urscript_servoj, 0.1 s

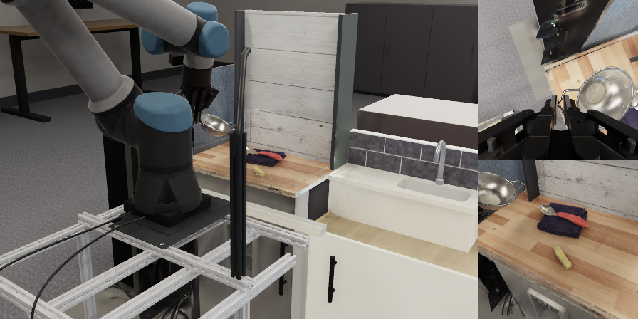R joints -190 -124 150 -122 -74 -78, 268 157 143, 14 26 -96, 93 -37 4, 9. Camera -753 -760 482, 76 57 -32, 60 -80 0
servoj([-3.3200, -2.1664, 2.6237, -2.1246, -1.2904, -1.3601])
rq_move(228)

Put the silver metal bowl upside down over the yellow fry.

servoj([-3.5901, -2.1602, 2.5116, -1.7786, -1.1490, -1.5059])
rq_move(255)
